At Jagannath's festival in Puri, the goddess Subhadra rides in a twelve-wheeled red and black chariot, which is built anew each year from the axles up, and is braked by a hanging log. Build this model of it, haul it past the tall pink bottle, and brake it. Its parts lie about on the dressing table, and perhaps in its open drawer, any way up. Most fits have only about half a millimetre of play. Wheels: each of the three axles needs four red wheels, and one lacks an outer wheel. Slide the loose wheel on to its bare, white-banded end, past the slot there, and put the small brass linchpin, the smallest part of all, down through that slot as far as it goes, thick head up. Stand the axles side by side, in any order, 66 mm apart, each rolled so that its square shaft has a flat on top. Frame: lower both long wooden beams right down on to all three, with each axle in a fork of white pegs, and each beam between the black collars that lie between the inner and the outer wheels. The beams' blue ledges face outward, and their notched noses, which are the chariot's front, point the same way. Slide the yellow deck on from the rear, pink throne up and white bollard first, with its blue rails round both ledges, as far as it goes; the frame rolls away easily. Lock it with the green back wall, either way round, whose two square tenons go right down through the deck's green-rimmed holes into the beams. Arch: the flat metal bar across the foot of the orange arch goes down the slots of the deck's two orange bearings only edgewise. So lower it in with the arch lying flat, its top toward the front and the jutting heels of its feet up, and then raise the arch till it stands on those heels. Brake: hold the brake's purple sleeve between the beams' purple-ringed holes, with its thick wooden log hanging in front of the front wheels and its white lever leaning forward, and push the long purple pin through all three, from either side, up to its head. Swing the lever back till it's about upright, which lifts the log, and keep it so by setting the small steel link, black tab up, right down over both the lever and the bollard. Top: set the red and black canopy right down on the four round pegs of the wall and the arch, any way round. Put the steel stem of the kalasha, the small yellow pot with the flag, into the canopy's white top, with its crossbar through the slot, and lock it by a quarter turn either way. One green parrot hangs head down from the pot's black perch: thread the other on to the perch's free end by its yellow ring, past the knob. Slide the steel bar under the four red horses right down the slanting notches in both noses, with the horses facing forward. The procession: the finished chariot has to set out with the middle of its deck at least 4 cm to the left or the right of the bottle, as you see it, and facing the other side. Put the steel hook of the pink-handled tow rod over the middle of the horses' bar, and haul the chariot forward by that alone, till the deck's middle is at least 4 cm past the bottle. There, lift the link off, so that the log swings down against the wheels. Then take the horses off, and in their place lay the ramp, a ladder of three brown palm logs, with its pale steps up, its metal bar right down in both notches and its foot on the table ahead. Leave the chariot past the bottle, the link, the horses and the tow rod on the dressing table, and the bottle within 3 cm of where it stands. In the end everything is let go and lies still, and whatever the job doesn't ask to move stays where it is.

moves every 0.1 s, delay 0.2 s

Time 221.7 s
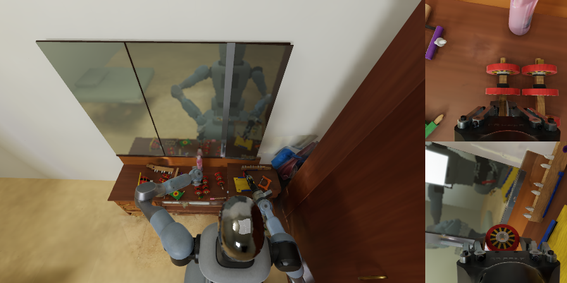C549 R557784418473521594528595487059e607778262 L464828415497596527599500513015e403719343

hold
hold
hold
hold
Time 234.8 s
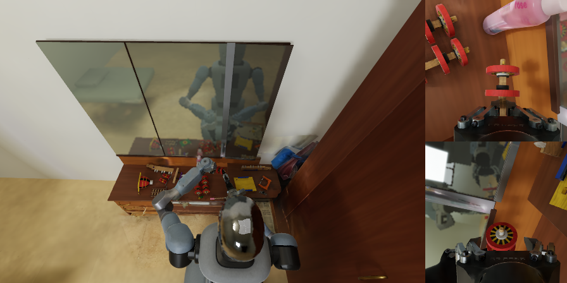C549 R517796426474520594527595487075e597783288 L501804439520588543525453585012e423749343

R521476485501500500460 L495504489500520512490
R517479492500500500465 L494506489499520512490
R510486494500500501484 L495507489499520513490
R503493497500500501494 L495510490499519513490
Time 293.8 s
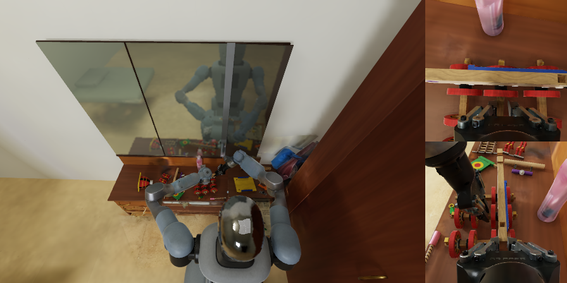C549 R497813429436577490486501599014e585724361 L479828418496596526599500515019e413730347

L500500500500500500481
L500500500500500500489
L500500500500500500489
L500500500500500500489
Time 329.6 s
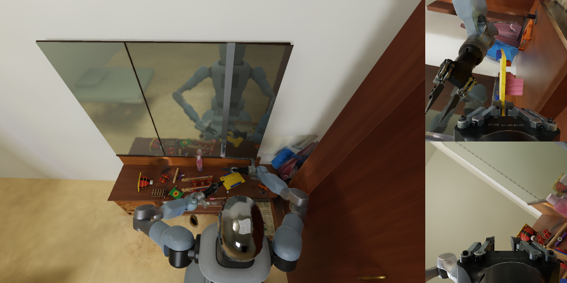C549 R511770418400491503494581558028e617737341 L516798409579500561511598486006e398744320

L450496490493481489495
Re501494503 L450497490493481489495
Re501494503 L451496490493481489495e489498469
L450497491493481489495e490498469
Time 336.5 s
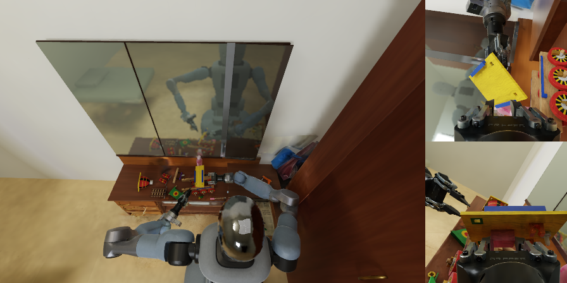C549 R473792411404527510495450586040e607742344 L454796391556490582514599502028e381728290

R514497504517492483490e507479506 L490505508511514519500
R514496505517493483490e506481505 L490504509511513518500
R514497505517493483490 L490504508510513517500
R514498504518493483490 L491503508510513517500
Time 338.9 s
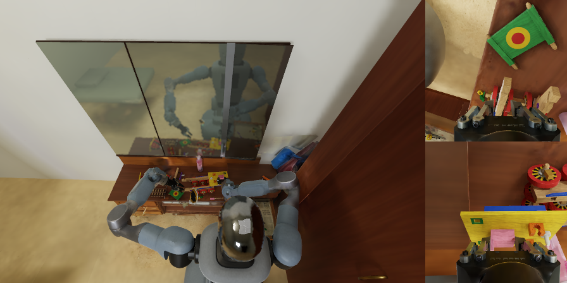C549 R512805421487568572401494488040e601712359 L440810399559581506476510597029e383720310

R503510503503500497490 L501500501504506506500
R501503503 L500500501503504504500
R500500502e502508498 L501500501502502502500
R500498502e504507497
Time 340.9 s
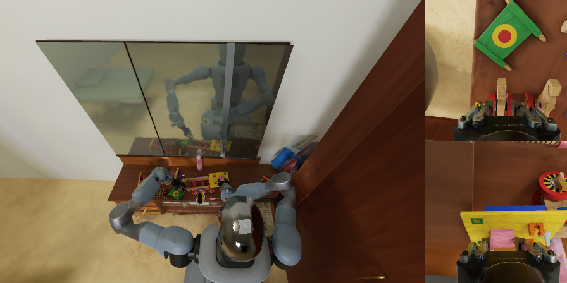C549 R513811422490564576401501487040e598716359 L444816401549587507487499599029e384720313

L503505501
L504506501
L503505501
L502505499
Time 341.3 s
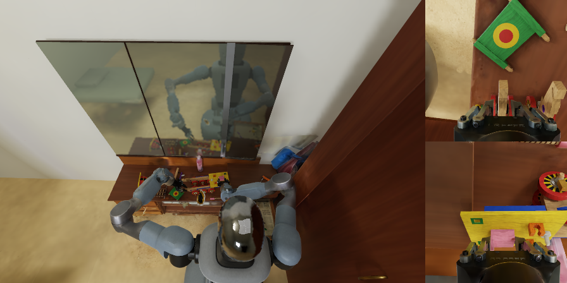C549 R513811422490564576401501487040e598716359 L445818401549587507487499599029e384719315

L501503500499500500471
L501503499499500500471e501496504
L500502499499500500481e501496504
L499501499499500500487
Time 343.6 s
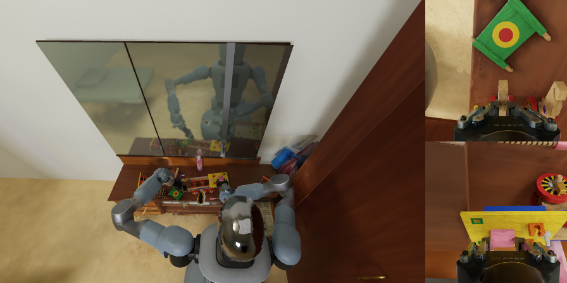C549 R511812422491564576401501488040e596720359 L445819401549587506487500599014e385719316

R500500500 L502500500
L503500500
L502501499
R503497499 L502501499
R507493499499498501490 L502500500
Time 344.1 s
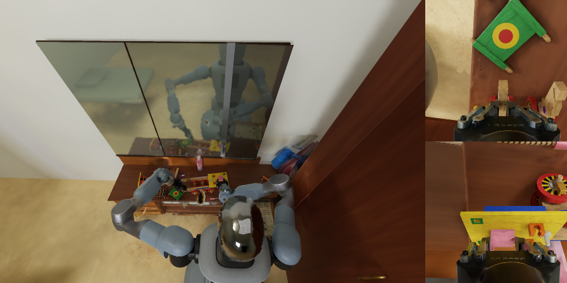C549 R511812422492564576401501488040e596720359 L445819401549587506487500599014e385719316

R505494499
R503497500
hold
hold
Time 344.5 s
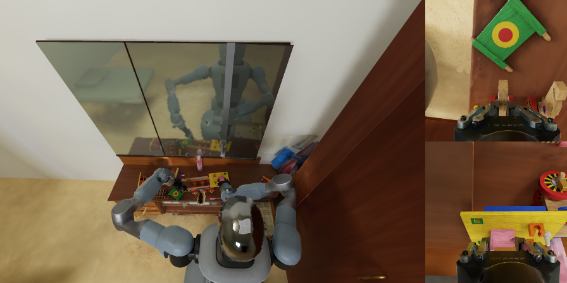C549 R513811422490564576401500487040e599718358 L445819401549587506487500599014e385719316

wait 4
R500502500
R500504500
R500506500501500499490
R500507500
R498505499
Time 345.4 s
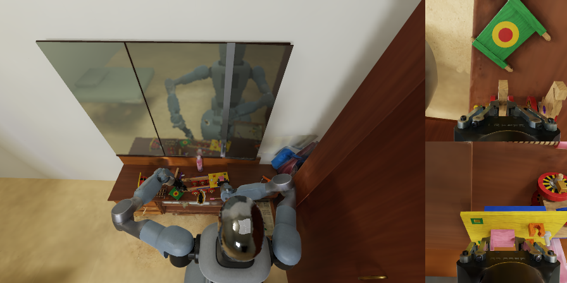C549 R512811422490564576401500486040e599718358 L445819401549587506487500599014e385719316

R496502500
R495501500
R495501499e498510498
R495501499e498511498
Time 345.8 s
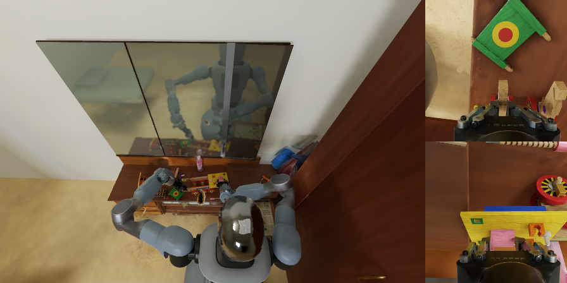C549 R511812421490564576401501486040e597720359 L445819401549587506487500599014e385719316

R494502499
R495501500
R495501499
R495501499
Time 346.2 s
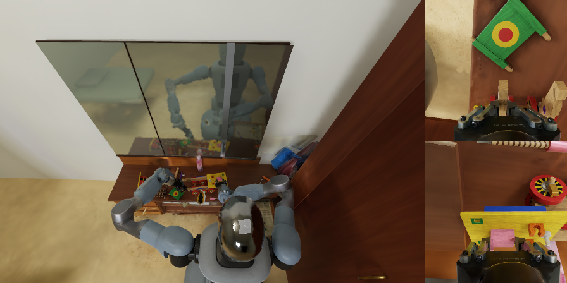C549 R508812421490564576401501486040e596722358 L445819401549587506487500599014e385719316

R495501500
R494501500e497510498
R495501500e498512497
R495502499
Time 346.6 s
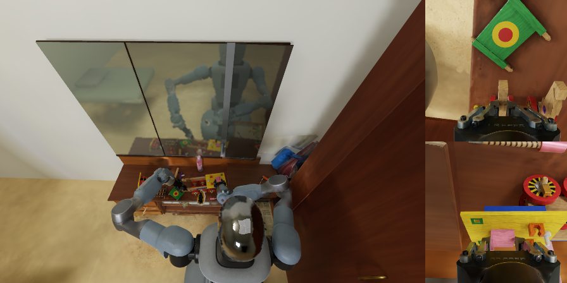C549 R506812421490564576401501486040e594723359 L445819401549587506487500599014e385719316

R495501499
R494501499
R495501500
R498501500
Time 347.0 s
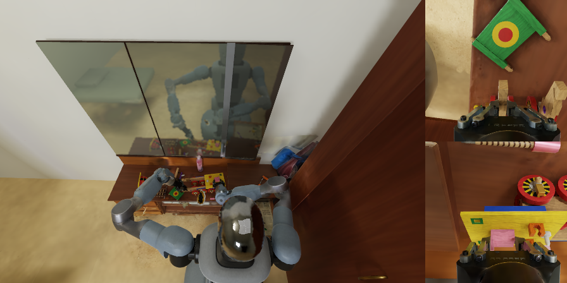C549 R503812420490564576401501486040e593726358 L445819401549587506487500599014e385719316

Re500506498
Re501506498
hold
R502501501
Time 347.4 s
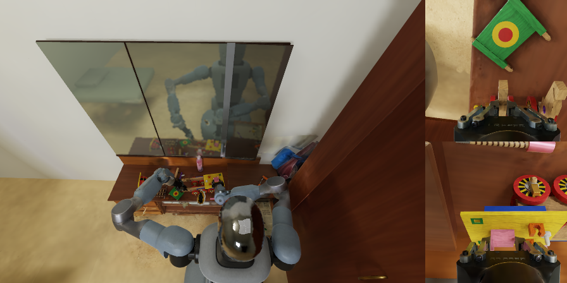C549 R502812420490564576401501486040e592726358 L445819401549587506487500599014e385719316

hold
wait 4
L511500501
L522500502
L530500503
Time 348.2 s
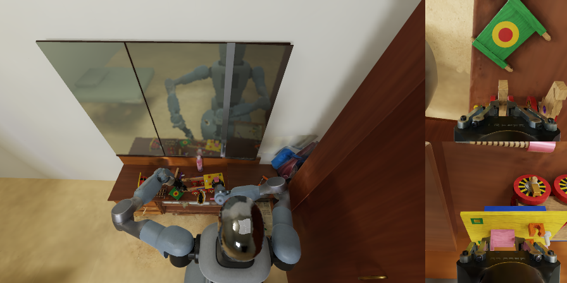C549 R502812420490564576401501486040e592727358 L446819401549587506487500599014e385719316

R498500498 L531500503
R497501498 L531500503
R497501498 L527500502
R498500498 L518500501
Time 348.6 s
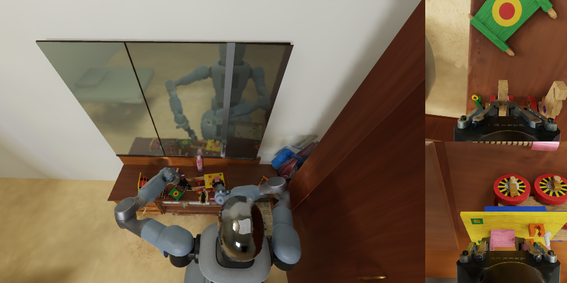C549 R503812421491564577401501487040e592727358 L456819403549587507486500599014e387720319

L514500500e504496508
L514500500e504495509
L514500500
L512500500
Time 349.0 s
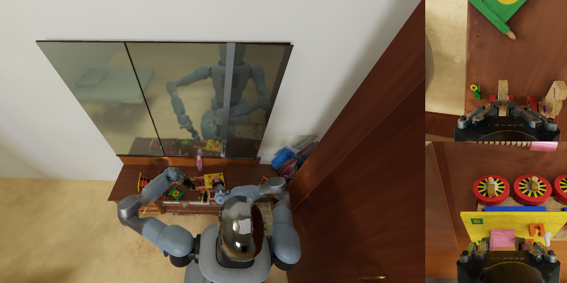C549 R503812421490564577401501487040e592727358 L463819404549587507486500599014e389721323

L510500500
L507500499
L506500499
L507500499
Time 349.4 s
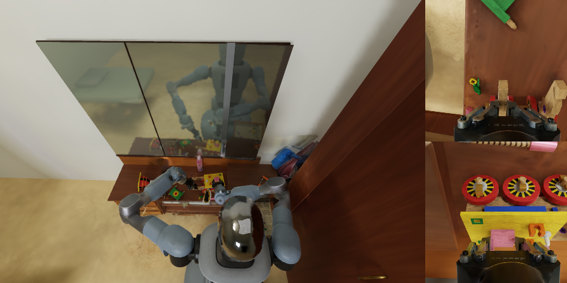C549 R503812420490564577401501487040e592727358 L467819404549587507487500599014e390721325

L509500500
L510500500
L506500499e502495505
L503500499e501495503
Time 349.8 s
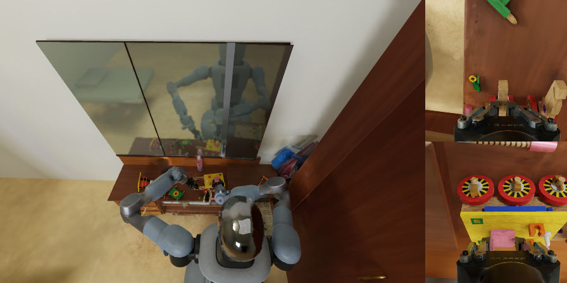C549 R503812420490564577401501487040e592727358 L469819404549587507487500599014e390721326

hold
L502500499
L502500499
L502500499
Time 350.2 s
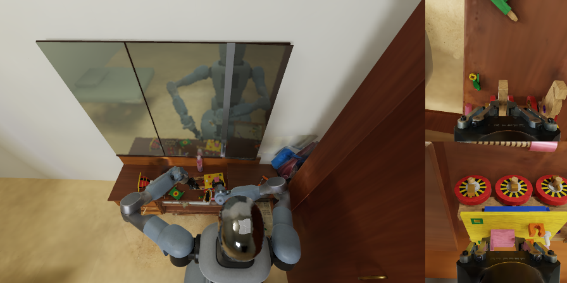C549 R503812420490564577401501487040e592727358 L469819405549587507486500599014e391720326

L502500499
L502500499
L501500499
R501500501
R501500501500500500514
R500500501500500500513
R500499501500500500511 L500500499500500500515
R502499502 L500500499500500500515
R502499502e502504498 L500500499500500500513
R502499502 L499498502
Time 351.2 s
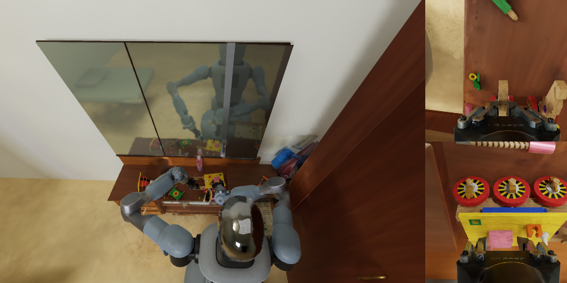C549 R502813420490564576401501486051e592727358 L470820404549587506487500599019e391720327

R502500501 L499498502
L499499502
L499499502
L491487500
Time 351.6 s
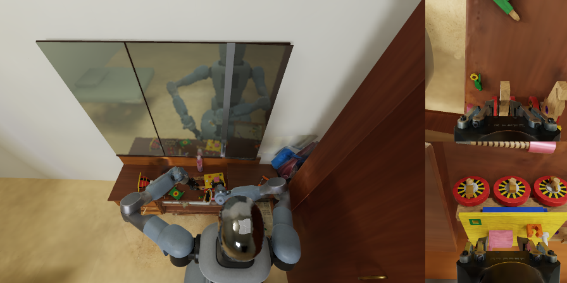C549 R502813420490564576401501486051e593728358 L470820404549587506487500599028e390720326

L484474499
R503490489500500499500 L470478498501491499540
R505480478500499498500 L461491495502484498540
R506478478498490493500 L451508487501479498540
R511483484497483487500e522474499 L452515485500477498540
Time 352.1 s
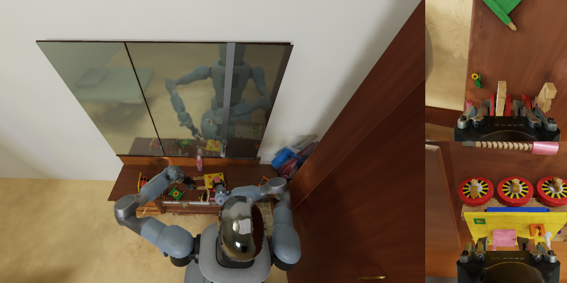C549 R504810418492564576401502487051e594726358 L461812403549586511479499598048e386716319

R517487494497482485473e521471498 L451518483500476498534
R515491496497482485473 L451518484501476498522
R516491499497482484481 L451518484500477498508
R517492499497482484494 L452518484500477498500
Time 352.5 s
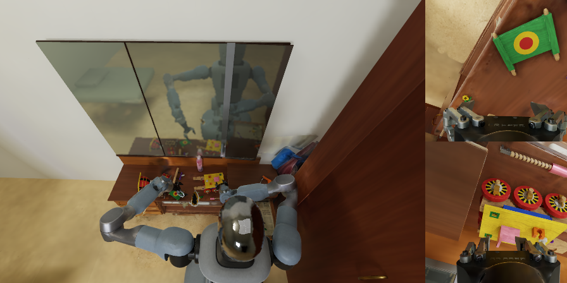C549 R509805413487569571408519465037e601716357 L440817399545584530447498585099e379711302

R517491499497482484500 L460516486500481498500
R518492499497482484500 L469514487500485499500
R518492500498482484500 L477510492500489499500
R521493500498482484500 L482508492500491499500
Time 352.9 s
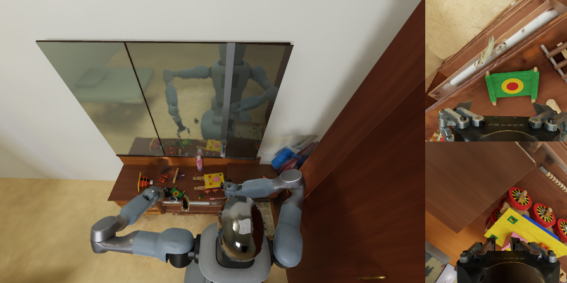C549 R516802412486576564428536442024e606703357 L422823394536582543424499565103e377706292

R523495499497482484500 L487506495500494500500
R525495500497483483500e492453497 L491505495500496500500
R526496500497483483500e485449497 L497502499
R528495501498482483500 L499501498
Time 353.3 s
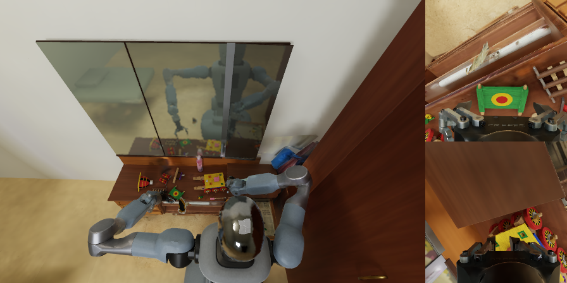C549 R524800411488581557456547424024e607689355 L415826392532582548417500556103e376705289

R533498501497482483500
R533499499496482483500e476455493
R535499500497483483500e470455494
R537498502498482483500
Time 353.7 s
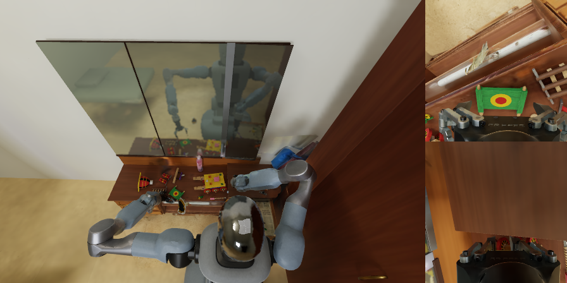C549 R535800411493586551490550414024e602672353 L415826392532582548417500555103e376705289

R541502500497483483500
R541503500497483484500
R543504499497483484500
R546504498497483483500
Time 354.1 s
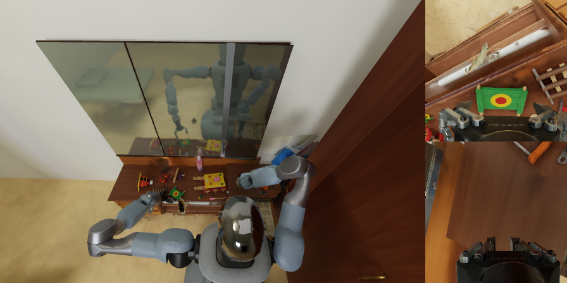C549 R550800411501588547524545414024e592659351 L415826392532582548416500555103e376705289

R546505498497482483500
R546506498496482483500e500497498
R548506497496483483500e506501499
R546506498497484484500
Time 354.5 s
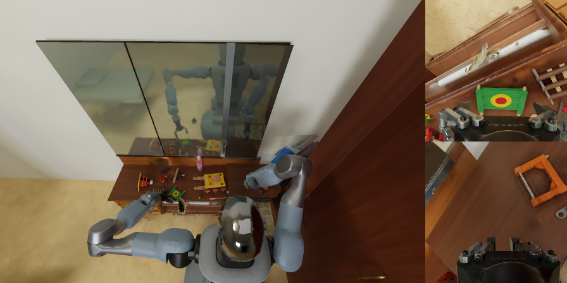C549 R567802411510588545556533424024e586654350 L415826392532582548416500555103e376705289

R538506496497487487500
R530505497497490490500
R522503498498492492500
R517503499499493493500
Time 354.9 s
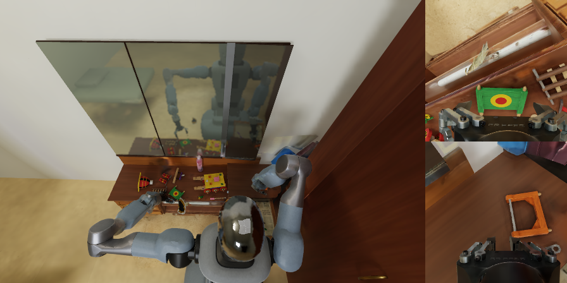C549 R584805410519587545577516438024e585654350 L415826391532582548416500555103e376705289

R511502498499496496500e499502501
R508502498499498498500e501501500
R504501499
hold
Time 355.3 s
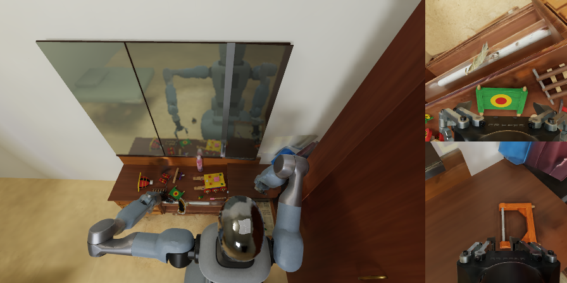C549 R590805410522586546582509444024e583654351 L415826391532582548416500555103e376705289

hold
hold
R501507502 L503508504500501500500
R502513506 L506516508500501499500
R504515507 L506518509
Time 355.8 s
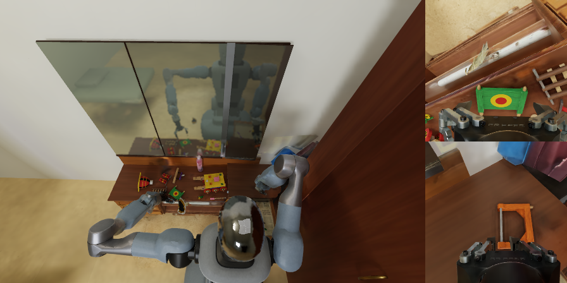C549 R591806410522586546583509444024e583655351 L415826392532582548417500555103e376705289

R504515508 L503516508
R504515508499499499500 L503514508
R504515508 L504513508
R503509506 L502509505
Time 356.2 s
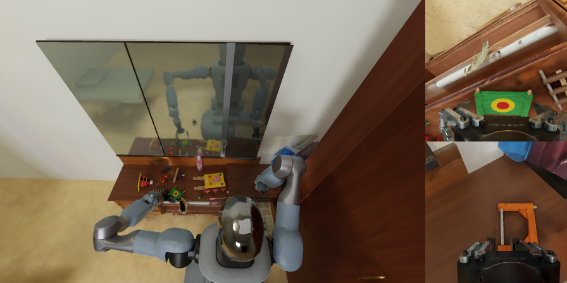C549 R592812413522586546583508445024e583660354 L418832395533581548417501556103e377709294

R502506503 L501506502
R501502501500500500476 L498503501500500500460
R501501500500500500476 L499502501500500500460
R500500500500500500485 L499502500500500500460
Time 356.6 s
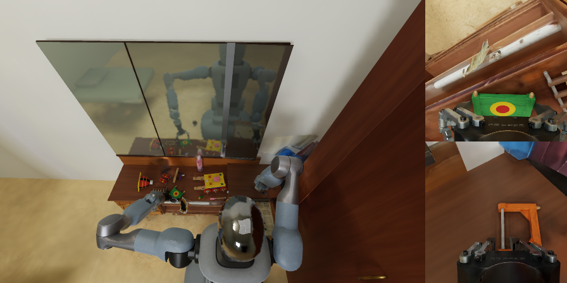C549 R593815415522586545583507445020e582663356 L419835397533581548417501556101e378712297

L499501500500500500460
L499501500500500500460
hold
R500490500 L499491500
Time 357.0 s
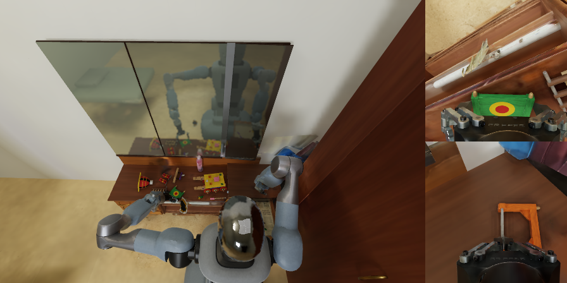C549 R593815415522586545583507445004e582663356 L419835397533581548417501556100e378712296

R500480500 L499481500
R501473501 L501473502
R501474500 L504470504
R501485499 L504480503
R501494500 L503490503
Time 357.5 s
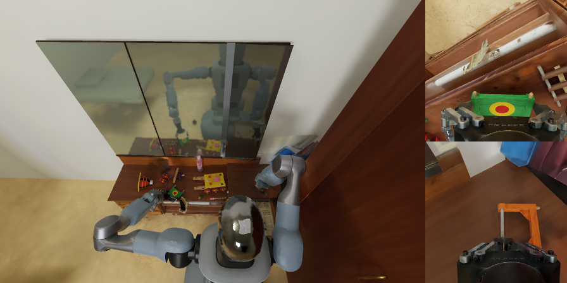C549 R593808415522586545583508445004e582658353 L418829396532582547417501555100e377709294

L502497502
L502497502
L501498502
L501498501
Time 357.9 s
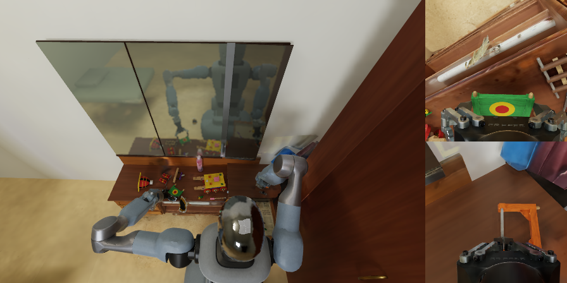C549 R593806415522586545583508445004e582655351 L419826396533581548417501556100e377707292

hold
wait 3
R479489500501502511496 L514491502495493494490
R457477500502503522496 L528482503490487487490
R447468504503503526496 L537476507490485484490
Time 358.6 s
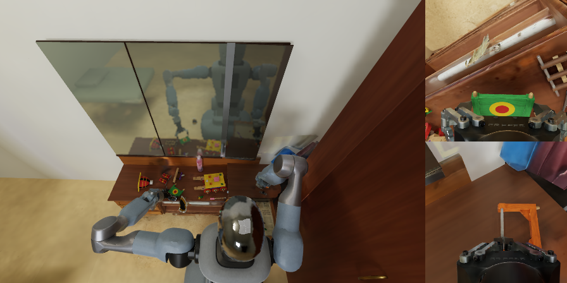C549 R592805415520587545583510445004e584654350 L420825396533582547416503554100e377707292

R446469502503503526496 L536477506489485485490
R447470502502504526496e522488480 L536477505489485485490
R447471501502503526496e518492484 L536476506490485485490
R448469503503503525496 L529482504492488488490
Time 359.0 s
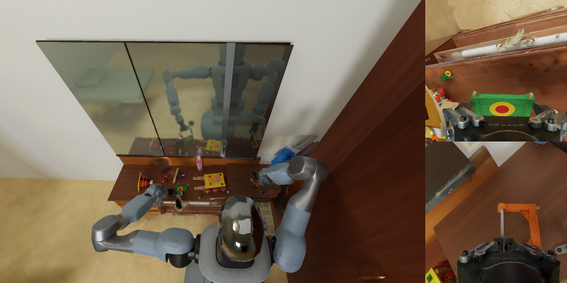C549 R571794415490588547571539441004e597648341 L432817398541581543410530530100e377708293

R449470501502504526496 L523487503494492491490
R456475501502502521496 L518490502494493493490
R466481501501502516496 L518489503494492493490
R474487500501502512496 L519488503495492492490
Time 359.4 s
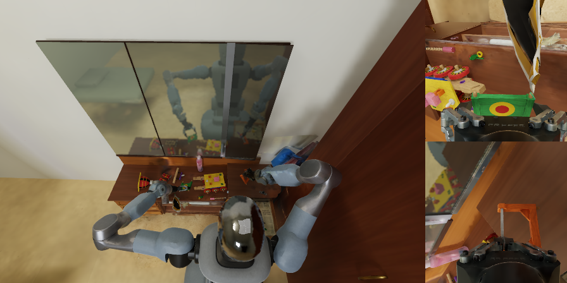C549 R551782415462578550550563440004e606647336 L443810400547578541413547510100e377708295

R480490500501501510496 L519489502495493492490
R486494499500501507496 L518489502495493493490
R491496500500501504496 L518489503495492493490
R495498500 L526484504492488489490
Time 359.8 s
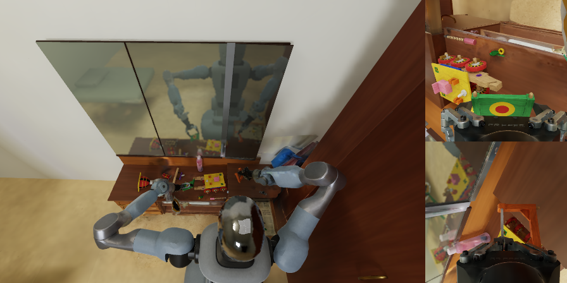C549 R542776415451570552538570440004e611650335 L450806400551576540418557495099e377709296

R498499500 L532480504489485486490
L536478505489485485490
L536479505489485485490
L536480505488485486490e503512508
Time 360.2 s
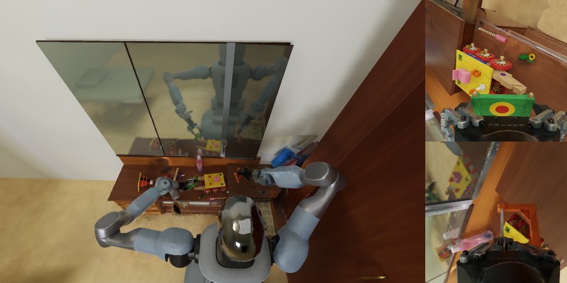C549 R540776415450569552536571440004e612650335 L460799402556572541433569472099e378710298

L536481506488485486490e504514509
L537483505487485485490
L535486504486486486490
L535486506485487487490
